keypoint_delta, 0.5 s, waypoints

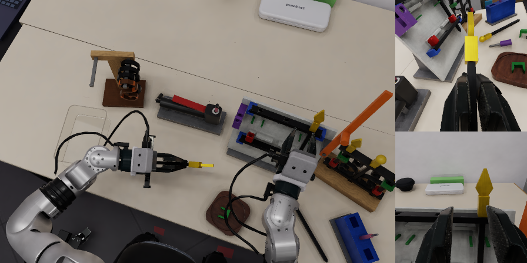R 212 707 259, 36 0 93, 93 -2 -35, 33. L -36 800 227, 98 21 -1, -6 26 -96, 8. Camera 922, 0 93 36, 100 0 0

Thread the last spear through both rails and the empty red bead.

R435512511412438488409426523 L519471492482352588463364571
